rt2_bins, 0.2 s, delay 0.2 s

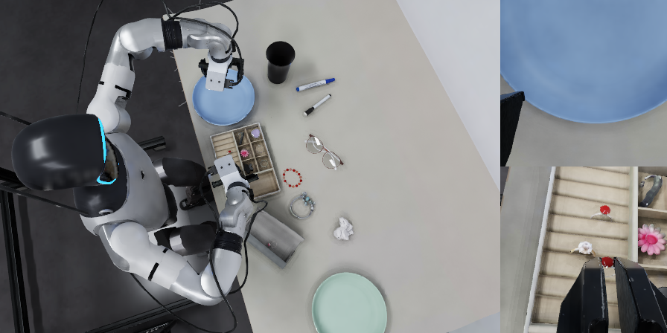R 253 22 61, 4 75 -66, 98 10 17, 6. L 290 268 113, -1 1 -100, -91 41 1, 83. Camera 241 -213 913, 7 25 -97, 97 -26 0

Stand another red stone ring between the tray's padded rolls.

0 129 129 124 128 128 128 255 128 128 128 128 128 128 0
